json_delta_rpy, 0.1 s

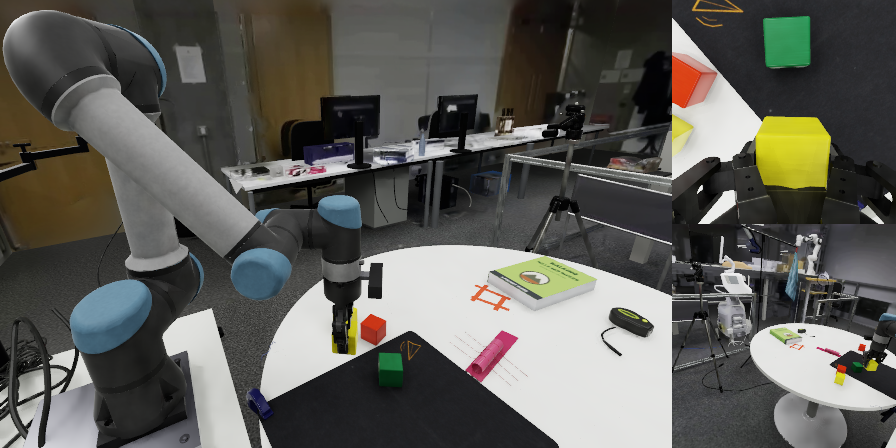R 388 -96 112, 0 -1 -100, -60 -80 0, 48. Camera 127 -581 590, 43 83 -37, 88 -47 -3

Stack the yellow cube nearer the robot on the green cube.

{"arm": {"position": {"x": 12.1, "y": -7.9, "z": -6.5}, "rotation": {"roll": 0.0, "pitch": 0.0, "yaw": 0.3}, "grip": 0.09}}
